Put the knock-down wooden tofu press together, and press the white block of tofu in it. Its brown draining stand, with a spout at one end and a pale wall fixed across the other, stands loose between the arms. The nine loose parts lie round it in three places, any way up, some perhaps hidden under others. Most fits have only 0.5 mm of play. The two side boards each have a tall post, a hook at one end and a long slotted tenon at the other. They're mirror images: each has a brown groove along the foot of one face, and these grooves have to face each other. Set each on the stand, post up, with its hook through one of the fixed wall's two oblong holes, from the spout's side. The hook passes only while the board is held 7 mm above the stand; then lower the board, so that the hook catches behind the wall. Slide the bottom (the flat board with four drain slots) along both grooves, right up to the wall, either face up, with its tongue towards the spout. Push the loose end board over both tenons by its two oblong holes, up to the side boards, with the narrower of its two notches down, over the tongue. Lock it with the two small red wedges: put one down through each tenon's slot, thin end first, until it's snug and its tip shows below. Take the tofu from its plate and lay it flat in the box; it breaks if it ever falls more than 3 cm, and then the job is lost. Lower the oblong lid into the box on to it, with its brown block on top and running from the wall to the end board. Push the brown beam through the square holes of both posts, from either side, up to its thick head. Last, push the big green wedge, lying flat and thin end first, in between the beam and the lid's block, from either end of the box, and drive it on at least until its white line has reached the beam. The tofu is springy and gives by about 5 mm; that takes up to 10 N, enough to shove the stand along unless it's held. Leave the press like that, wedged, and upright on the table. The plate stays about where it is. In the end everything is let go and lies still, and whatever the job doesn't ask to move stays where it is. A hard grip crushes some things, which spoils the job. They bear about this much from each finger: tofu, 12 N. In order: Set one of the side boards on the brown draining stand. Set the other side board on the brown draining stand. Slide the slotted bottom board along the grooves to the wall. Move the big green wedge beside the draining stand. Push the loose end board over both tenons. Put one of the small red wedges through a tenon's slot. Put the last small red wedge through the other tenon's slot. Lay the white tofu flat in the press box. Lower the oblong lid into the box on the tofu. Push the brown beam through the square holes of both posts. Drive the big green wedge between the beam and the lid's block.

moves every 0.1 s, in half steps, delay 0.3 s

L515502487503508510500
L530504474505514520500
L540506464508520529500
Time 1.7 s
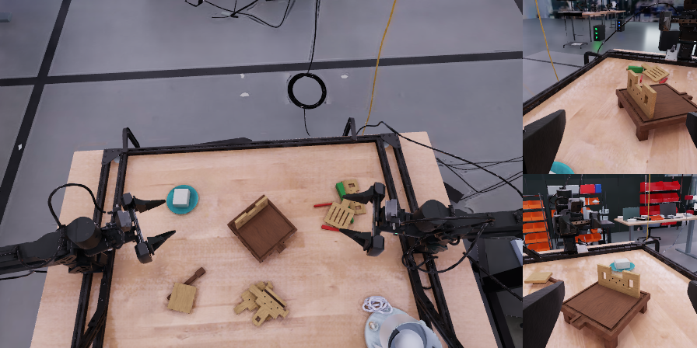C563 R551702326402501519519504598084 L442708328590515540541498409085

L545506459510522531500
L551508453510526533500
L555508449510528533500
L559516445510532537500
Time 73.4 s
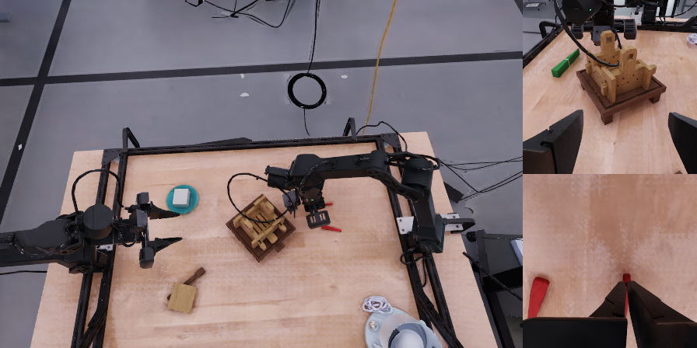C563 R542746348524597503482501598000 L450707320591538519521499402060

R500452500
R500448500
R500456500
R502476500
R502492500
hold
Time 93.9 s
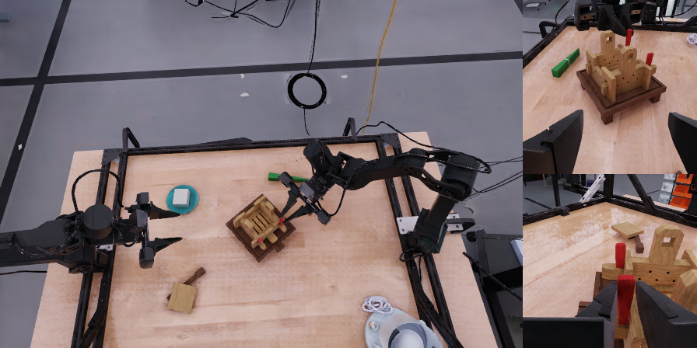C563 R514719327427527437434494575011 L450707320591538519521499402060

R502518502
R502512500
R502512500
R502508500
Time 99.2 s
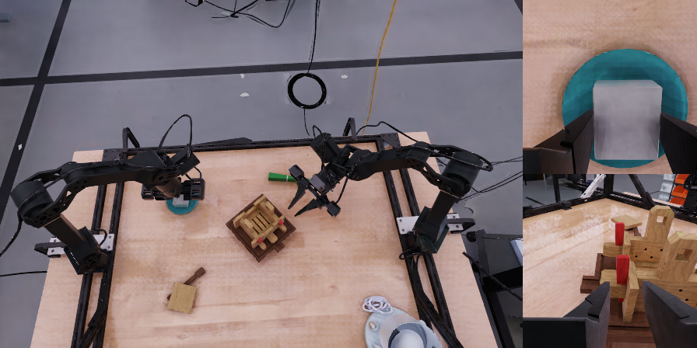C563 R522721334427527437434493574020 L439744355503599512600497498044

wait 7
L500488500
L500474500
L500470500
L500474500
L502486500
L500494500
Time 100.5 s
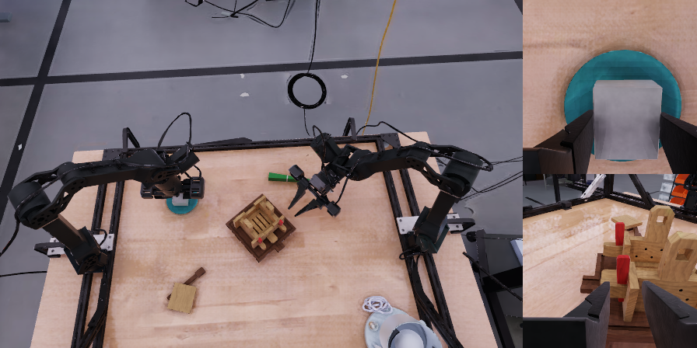C563 R522721334427527437434493574020 L439742355503599512600497498044

hold
hold
hold
hold
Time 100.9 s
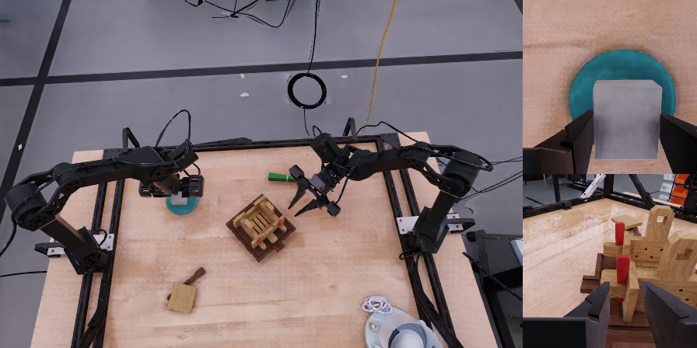C563 R522721334427527437434493574020 L439739355503599512600497498044

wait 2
R512492497505508490500 L514488495500506500500
R527488490511516481500 L529474490500512500500
R541484486514528475500 L561452484502526498500
R545484485514536473500 L582438477502536498500
R545478487511540481500 L602430470502544496500
R545476487509542489500 L608434466502548498500
R545478487504544494500 L614446465502552498500
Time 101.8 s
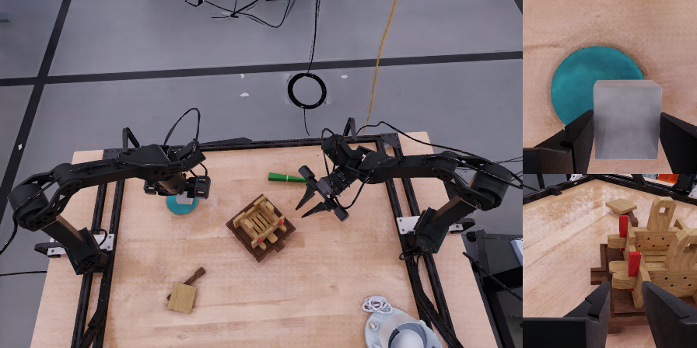C563 R527718332423540450443495582020 L447732353505599512599497486044

R543476487502544500500 L618454465504554496500
R543478487498544506500 L620470463504554496500
R541478488493544510500 L623482461504554496500
R541480488489544511500 L600496464502542498500
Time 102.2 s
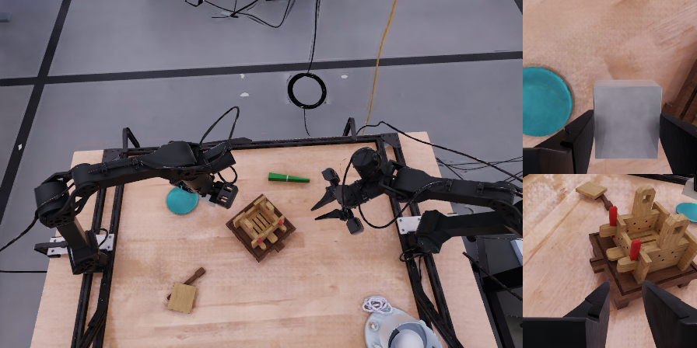C563 R536713329416549476469493595020 L469720346511599511588495453044

R539482490489542513500 L578500467502528498500
R528486494491530511500 L554504465500512500500
R518494497494518508500 L540506462
R506498498498508504500 L528508466
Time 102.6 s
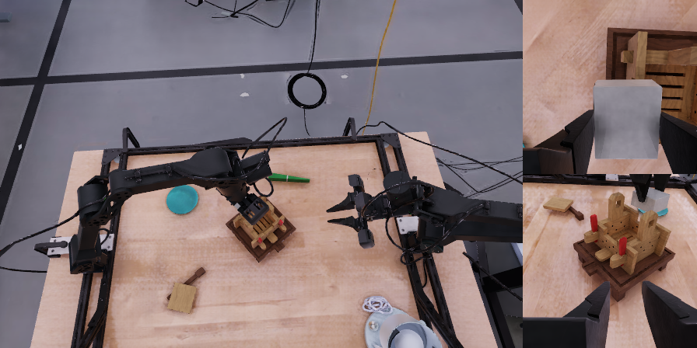C563 R544708326409543501499496600020 L491717339517598508568494427044

L524504473
L515500487
L504500498
hold
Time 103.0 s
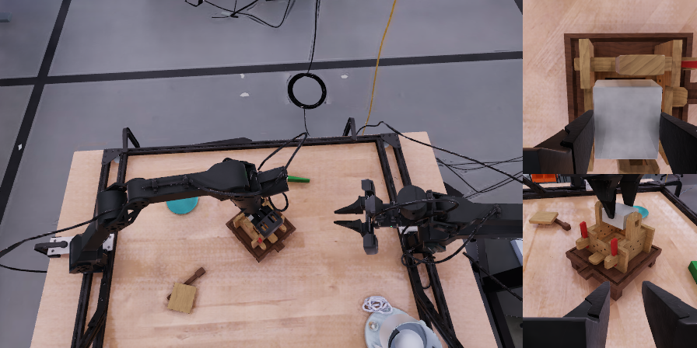C563 R547707325408538510511499599020 L499719332517598507565494425044

hold
hold
hold
L500514500500500504500
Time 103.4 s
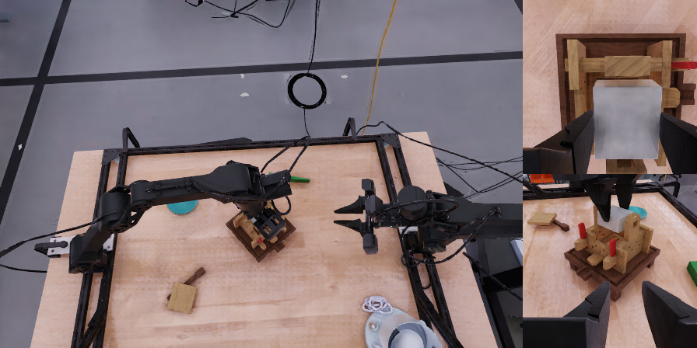C563 R547707326408538511511499599020 L500719331516598507565495425044

L500528500500500508500
L500536500500500508500
L502534500500500506500
L502534500500500508500
L500536500497500510500
L500528500
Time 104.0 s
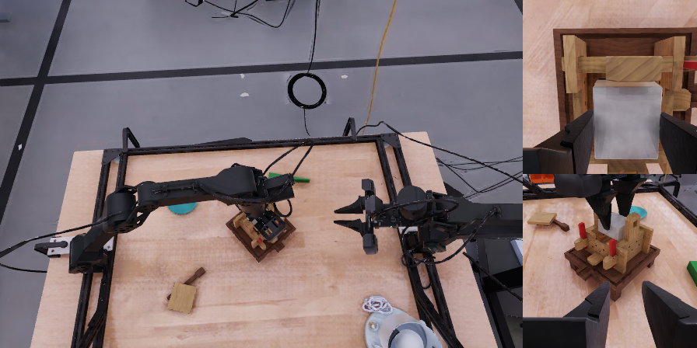C563 R547707326408538511511499599020 L499724331512599507566497425044

L500520498
L502510498
L502504498
hold
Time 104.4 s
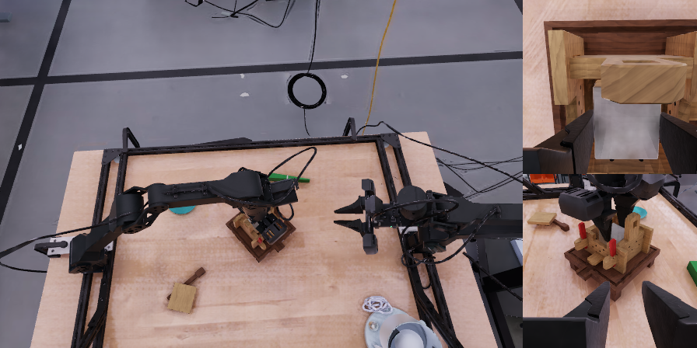C563 R547707326408538511511499599020 L499730331507600506566500425044

hold
hold
L500500500500500500506
L498502502500500500506
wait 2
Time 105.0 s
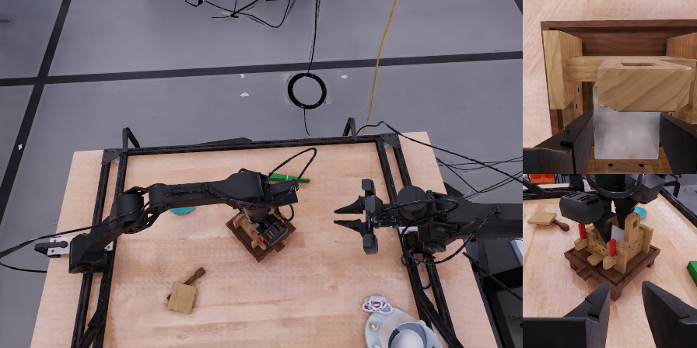C563 R547707326408538511511499599020 L500731331508600506566500425044

hold
hold
L498482500
L498470498502500502500
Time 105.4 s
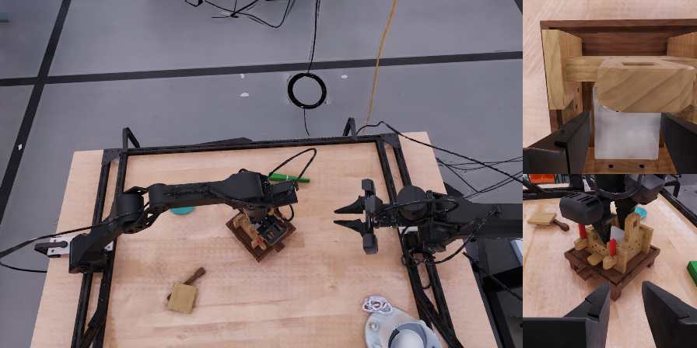C563 R547707326408538511511499599020 L500731331508600506566500425048

L499440490502502496500
L499420480502506492500
L503406452503518480510
L505402424504530470510
L492418401504540470515
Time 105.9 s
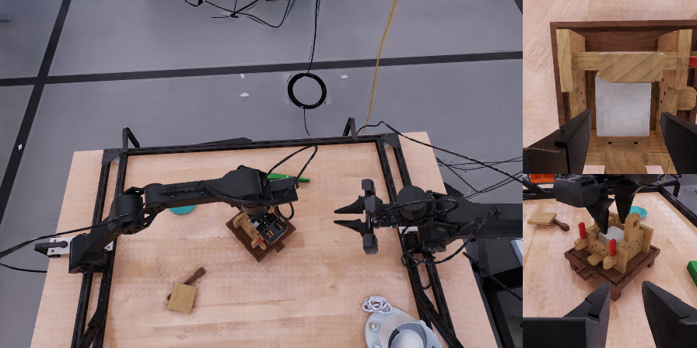C563 R547707326408538511511499599020 L499723330509599507565499424048

L478430395504544474510
L454470391503546488515
L441500390502548498510
L426540403503544514512
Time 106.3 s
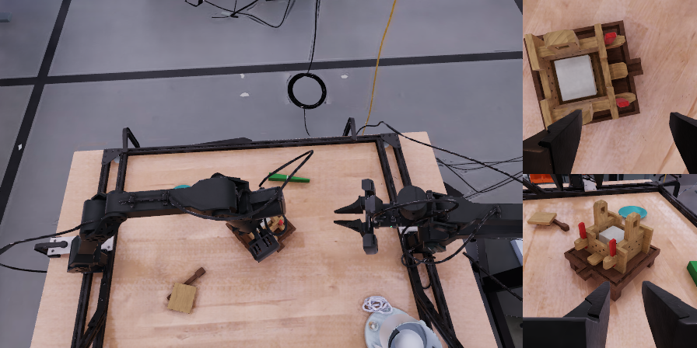C563 R547707326408538511511499599020 L499704314528596505547491412064

L421562417505542522507
L416578435504536530505
L411586447506534536500
L404586458508530541500
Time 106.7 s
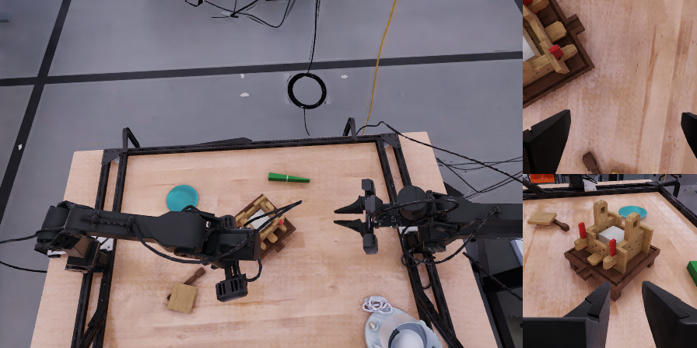C563 R547707326408538511511499599020 L486706294527596497517493402080

L398586466507530545500
L405574478508526541500
L415564487508522539500
L446538495507512524500
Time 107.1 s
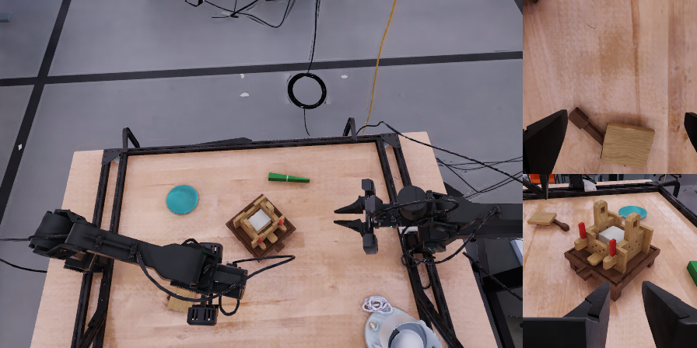C563 R547707326408538511511499599020 L468722283501600498495498400082

L472518496503506512500
L486510501502502506500
L486510501502502506500
L484510501502502506500
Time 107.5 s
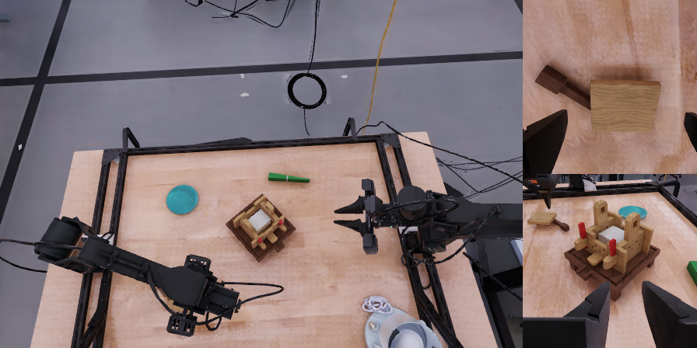C563 R547707326408538511511499599020 L454732281480598503482499402082

L484510499502504506500
L490508499
L496502500
hold
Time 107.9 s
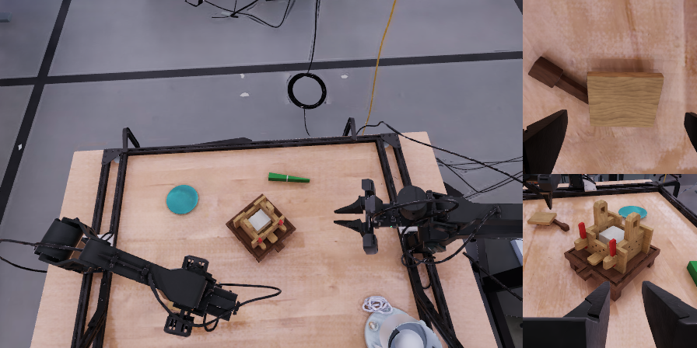C563 R547707326408538511511499599020 L451734281477597504481500402082

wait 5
L498520500
L494538502
L494546504
L496540502
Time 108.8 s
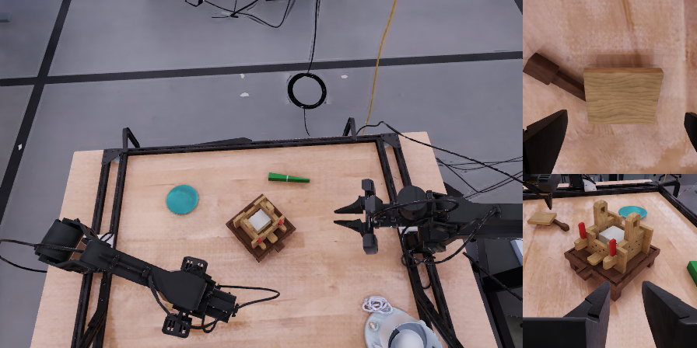C563 R547707326408538511511499599020 L450734281475597505480500402083

L496530500
L498522500
L498512500500502500475
L498506502500502502475
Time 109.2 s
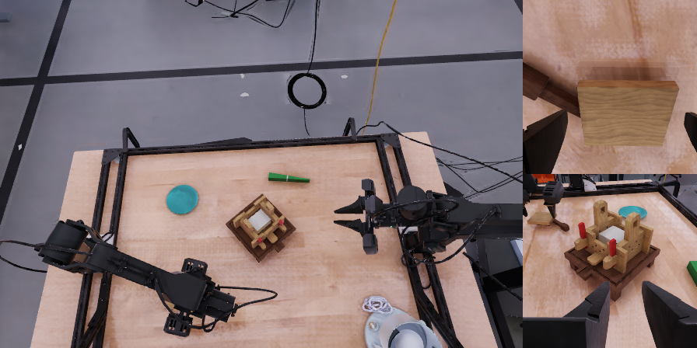C563 R547707326408538511511499599020 L449742281475597505480500402083

L498502500500500502485
L500500500500500500490
L500500502500500500490
L502500500500500500490
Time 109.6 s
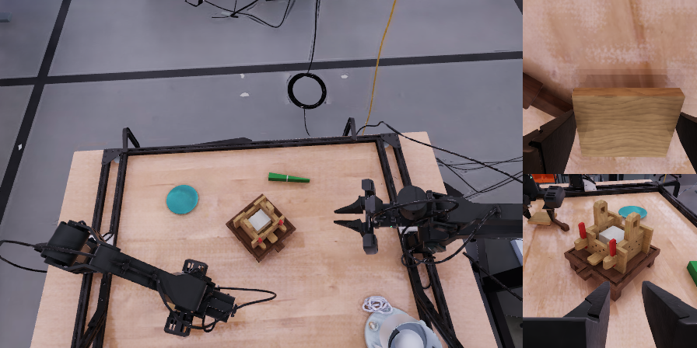C563 R547707326408538511511499599020 L449744281475597505480500402069

L500476500
L500450500
L498446500
L500456502
L500478500
L502492500
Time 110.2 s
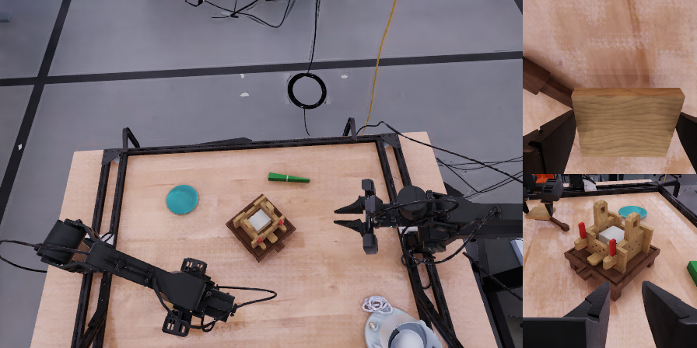C563 R547707326408538511511499599020 L449739281475597505480500402069

hold
hold
hold
hold
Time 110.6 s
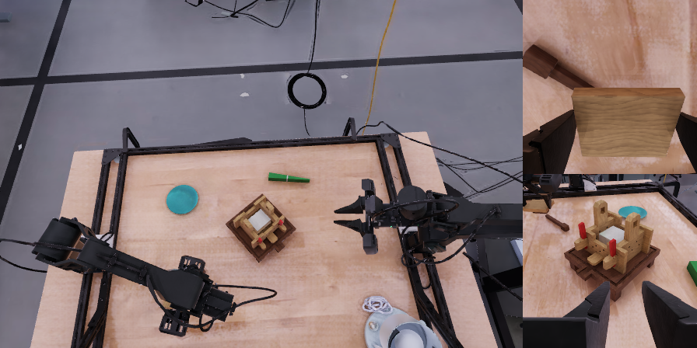C563 R547707326408538511511499599020 L448734281474597505480500402069

R496492500510498499500 L512494507500496494490
R492484500520496497500 L523484513501492486490
R480462499544490497507 L554464527500480468490
R472448498560486496507 L578448543501472454490
R462436492581480491510 L597436554499464444490
R457430487591478487506 L605432558498460438490
R457436483585480487500 L607428559496458436490
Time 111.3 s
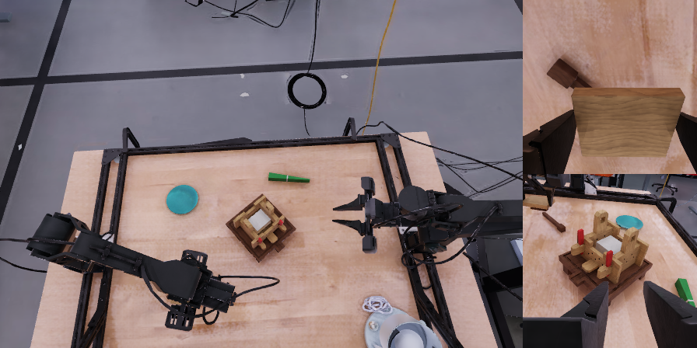C563 R545701325408536514506479598024 L456730285488599503488502401069

R461448484573484488500 L607426561494456436490
R473464486547490493500 L605426560492456437490
R485478491528494496500 L605426560492454437490
R492488496514498499500 L603428560490454435490
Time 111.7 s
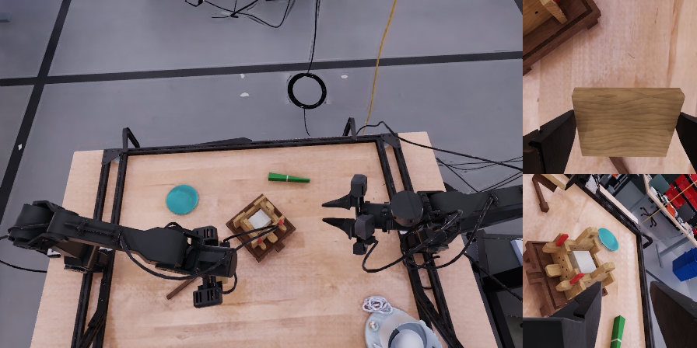C563 R536690322409536521488429569031 L477717296530595504517499401069

R494494496512498499500 L603426560488456435490
R496494498 L601426558486458435490
L601426560486458433490
L581438549487466445490
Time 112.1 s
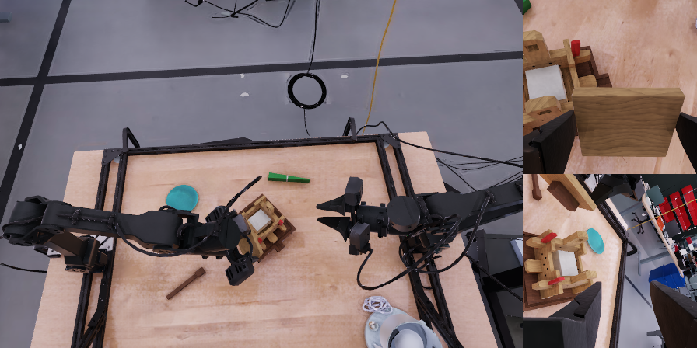C563 R533686321409534524483417553031 L498703308565574514542480412069

L562452538491476457490
L537470524494486474490
L519484513497492486490
L511490509498494492490
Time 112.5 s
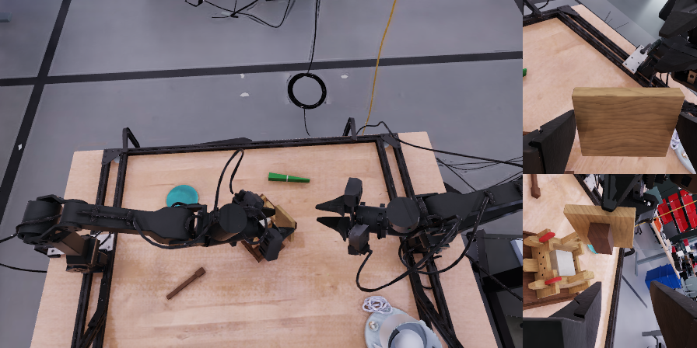C563 R533686320409534524483416552031 L517690318585545529550453427069

L511492509498494492490
L508494504498498494490
L504498502
L500502500
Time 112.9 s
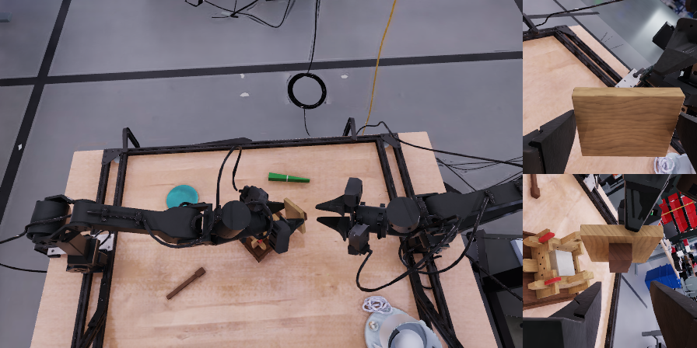C563 R533686320409534524483416552031 L521687321587537533549447431069

hold
hold
hold
hold
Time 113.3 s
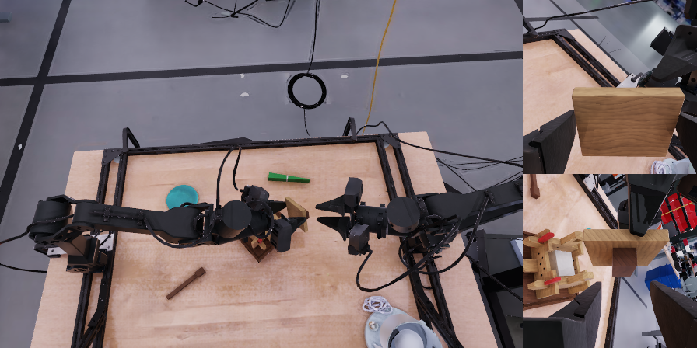C563 R533686320409533524483416552031 L522686322587535534549446431069

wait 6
L500498498
L500500500
hold
R484506505
R467512510
R463512512
R467510508
R476508507
R480506505
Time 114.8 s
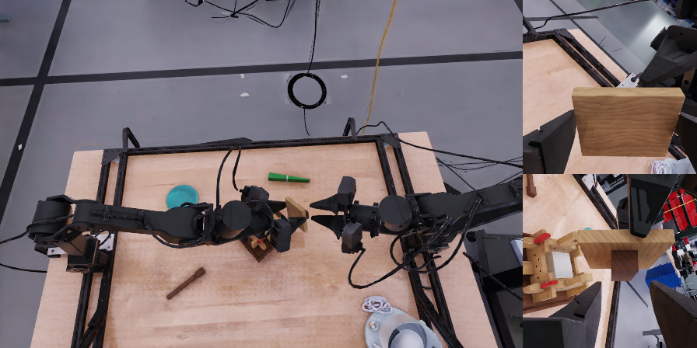C563 R529687322409534525483416552031 L522687322587535534548446431069

R488502501500500500477
R496500500500500500477
R500500500500500500486
R500500500500500500491
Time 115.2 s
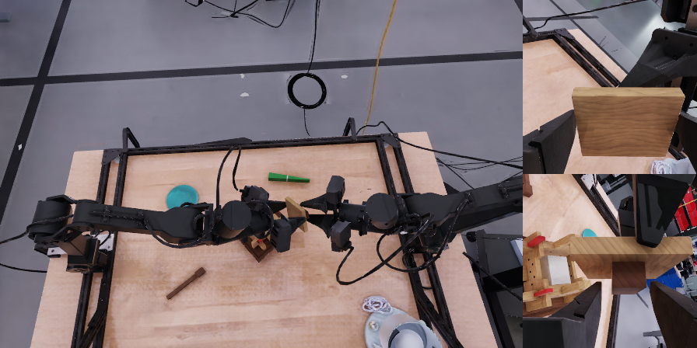C563 R524689323409534525483416552027 L522687322587535534548446431069

R500500502500500500491
R500498500500500500491
hold
hold
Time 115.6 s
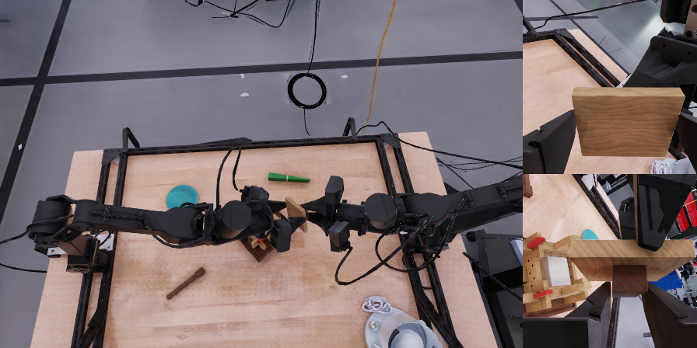C563 R524689323409534525483416552019 L522687322587535534548446431069

hold
hold
L500500500500500502514
L500500500500500500510
L500500500500500500507
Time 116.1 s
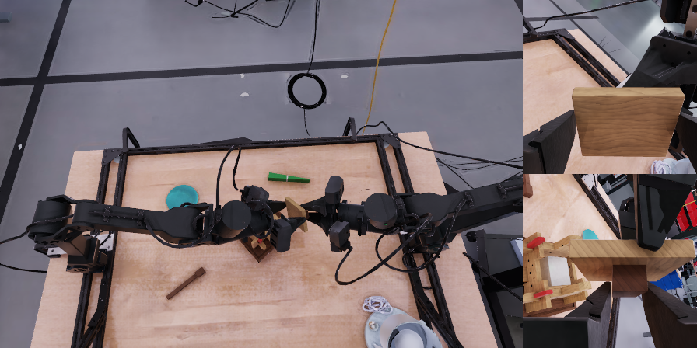C563 R524689323409534525483416552019 L522686322587535534548446431069

hold
hold
hold
L490494493
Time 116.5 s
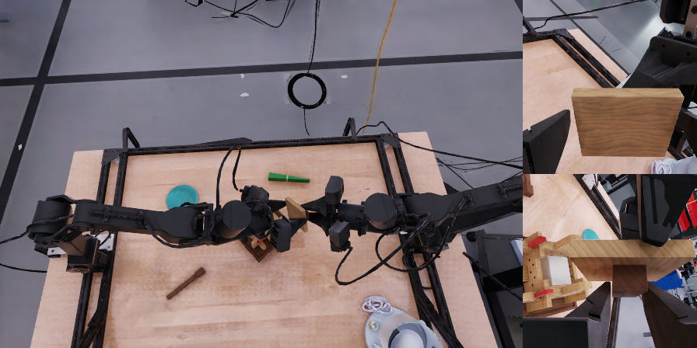C563 R524689323409534525483416552019 L522686322587535534548446431079

L479490491
R494504502510498495490 L455482483
R488508505521498489490 L437478478
R473514508539494476490 L409488488512506505500
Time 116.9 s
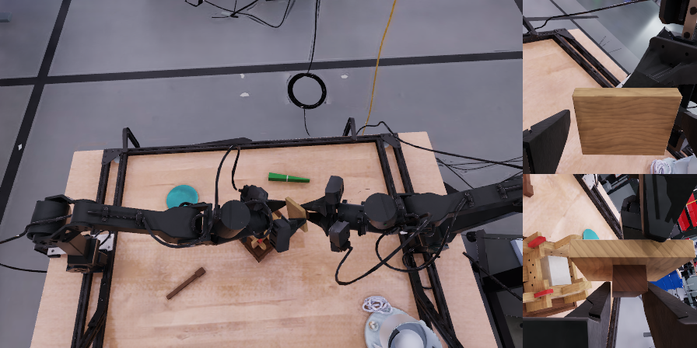C563 R524689323409534525483416552019 L521686322587535534548446431079

R465522512554492467490 L388502499523516511500
R455526515571484454490 L379516505531520514500
R449532517579480447490 L377524505531520514500
R445532517580476441490 L379538505529520514500
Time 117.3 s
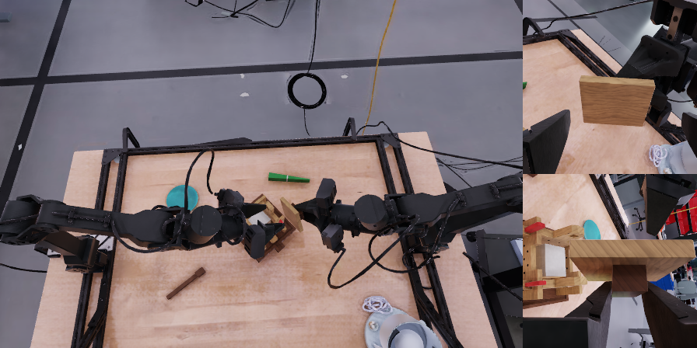C563 R521691324412538527475412541019 L509682318588535533548447430079

R445534517580474439490 L381544505529520512500
R445532517576470436490 L386554503529520510500
R447532519574468434490 L390558503530520508500
R455528515564470442490 L398566504526518508500
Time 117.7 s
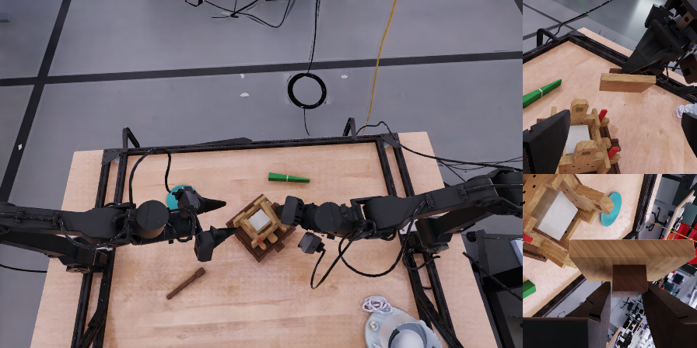C563 R510698327424552540438424482019 L481687319589537527539470413079

R463526512553474449490 L406566502524518507500
R478526507530486470490 L430554502518512505500
R488526505511494487490 L450542501514508505500
R496516504 L472526500508506502500
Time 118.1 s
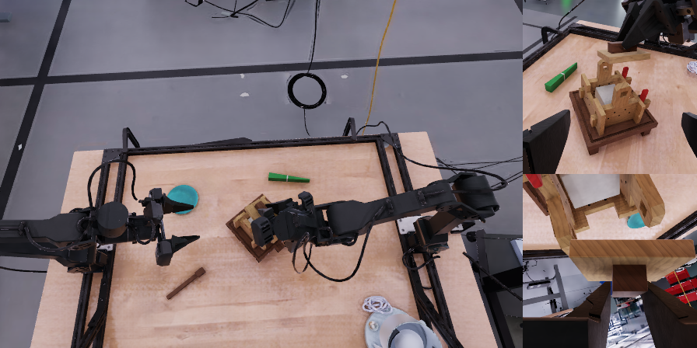C563 R502704330437559550424469443019 L462697320590537522529488405079

R498504500 L484516501
R500500500 L492506500
L496502500
hold
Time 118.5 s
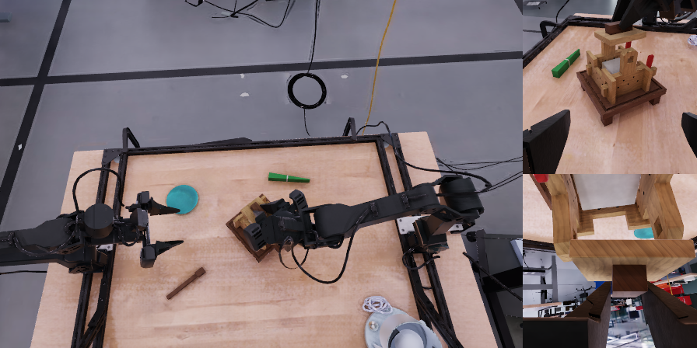C563 R498709332442561554425487435019 L450706320591538519522498402079

hold
hold
hold
R502506500
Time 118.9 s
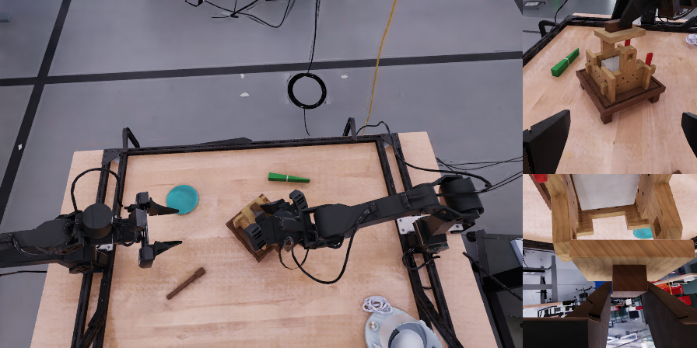C563 R498709331442561554426487435019 L450707320591538519521498402079

R500512500
R504512502
R506508504
R504506504506500496490
R500504502511500491490
R500508500511500489490
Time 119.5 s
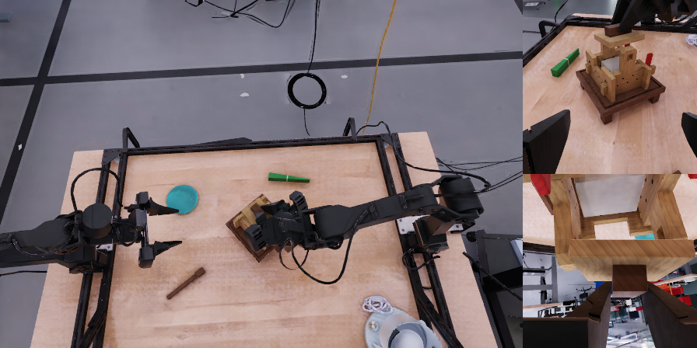C563 R499711332442561554425487435019 L450707320591538519521498402079

R498508500509502489490
R496510498509500491490
R496510498508500492490
R498508498504500496490
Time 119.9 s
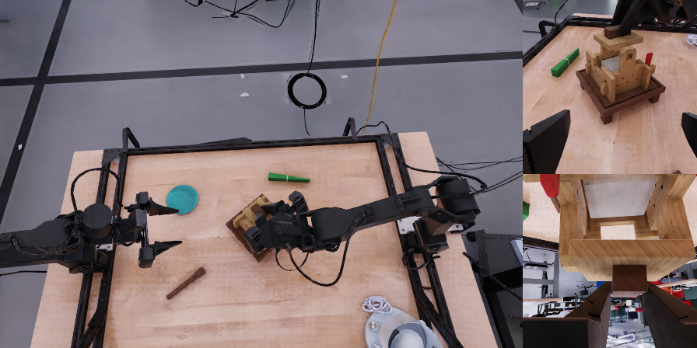C563 R499712332445561557425495434019 L450707320591538519521498402079

hold
hold
hold
hold
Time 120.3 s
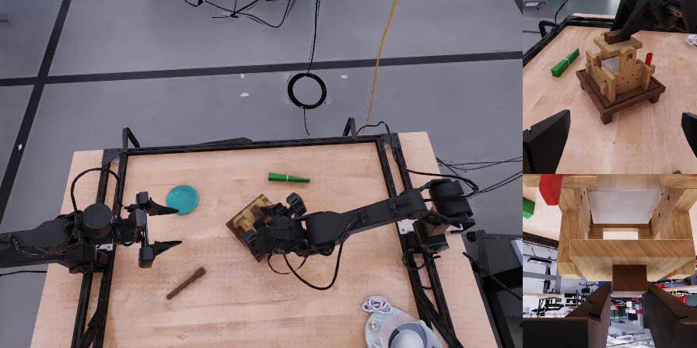C563 R498713332448561560425501434019 L450707320591538519521498402079

R502514500
R502528498
R502534498
R500530500
R500522502
R498514504
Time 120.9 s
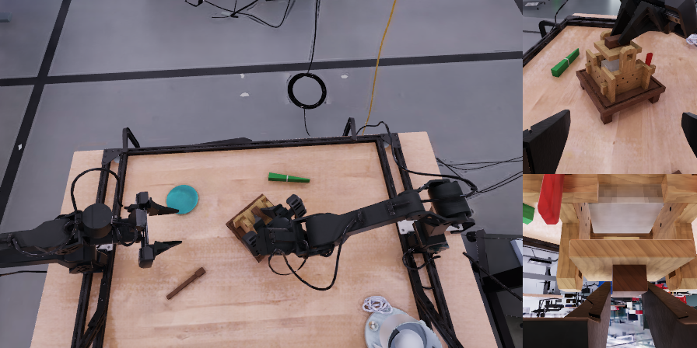C563 R499717332448561560425501434019 L450707320591538519521498402079

R498510504
R498510504
R500512502
R500512500
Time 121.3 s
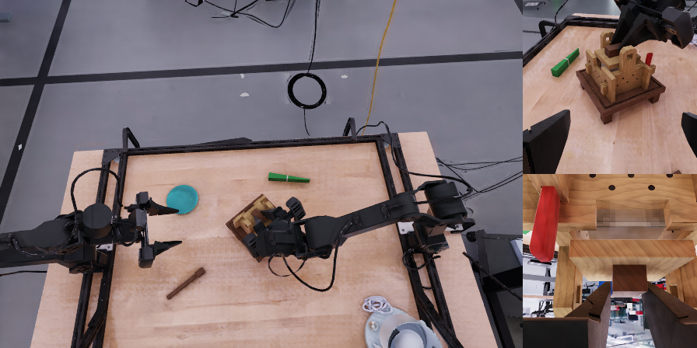C563 R499720332448561560425500434019 L450707320591538519521498402079

R502516500
R502514500
R500510500
hold
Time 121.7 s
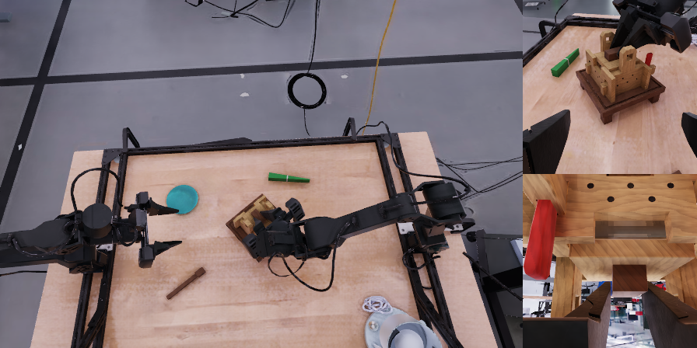C563 R498722332448561560425500434019 L450707320591538519521498402079

hold
hold
R500500500500500500514
R502502500500502498509
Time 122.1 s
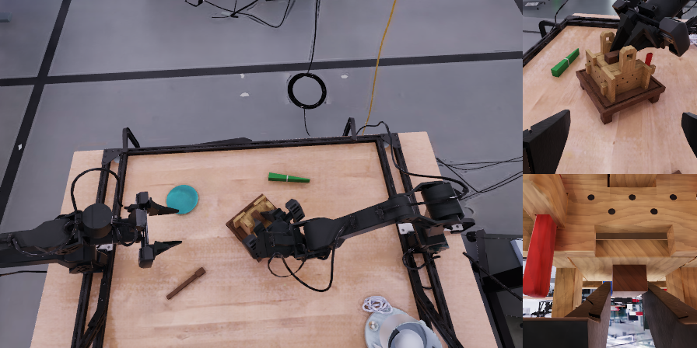C563 R498724332448561560425500434019 L450707320591538519521498402079

R500500498500500500507
hold
hold
hold
